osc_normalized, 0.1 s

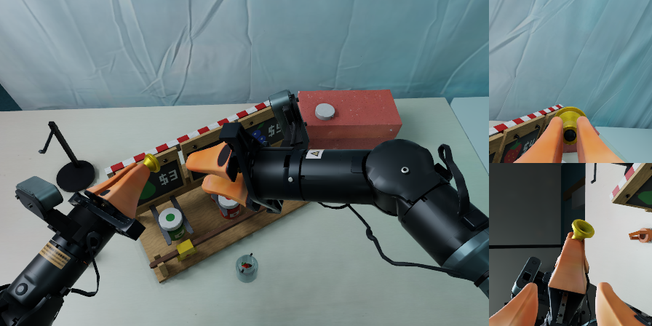R 252 -8 372, 30 89 -34, -3 -34 -94, 45. L 286 92 327, 82 -56 12, -55 -71 44, 12. Camera -13 -46 746, 59 -3 -80, -5 -100 0

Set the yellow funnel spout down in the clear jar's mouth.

[0.016, -0.005, 0.016, 0.027, 0.015, -0.011, 0.08, -0.011, -0.019, 0.037, -0.028, -0.027, -0.014, 1.00]
